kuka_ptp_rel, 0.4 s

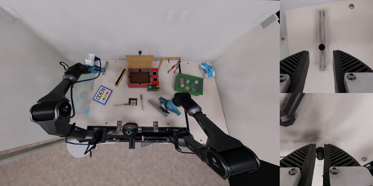R joints 12 83 -42 9 61 50, 176 -211 39, -15 10 -98, -66 -75 2, 12. L joints 7 111 -78 -20 30 33, 500 309 73, 57 -10 -82, -17 -98 -1, 35. Camera 115 -16 691, 28 -1 -96, 2 -100 1

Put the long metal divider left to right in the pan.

R: PTP_REL {A1 8.41, A2 0.70, A3 -0.08, A4 2.23, A5 -3.92, A6 22.15}
R: GRIP(0.0)
L: GRIP(33.6)
